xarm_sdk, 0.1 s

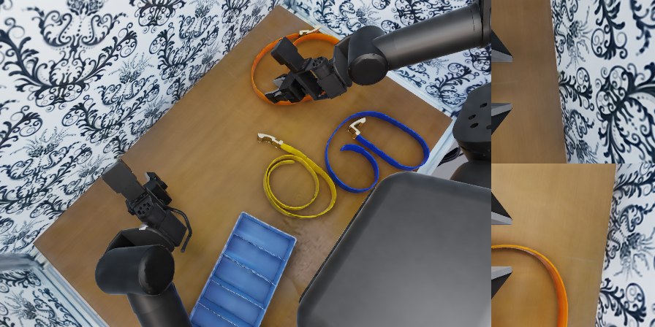R 407 -347 87, 60 11 -79, 18 -98 1, 44. L 476 99 133, 70 -9 -71, -13 -99 0, 44. Camera 176 51 840, 19 -22 -96, -76 -65 0
right.set_servo_cartesian([407.4, -346.8, 87.4, 179.6, -37.8, 10.7])
right.set_gripper_position(349)
left.set_servo_cartesian([476.3, 99.1, 133.2, -179.9, -45.1, -7.8])
left.set_gripper_position(349)

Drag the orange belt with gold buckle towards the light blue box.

right.set_servo_cartesian([409.7, -347.0, 76.9, 179.4, -37.9, 10.7])
right.set_gripper_position(357)
left.set_gripper_position(352)
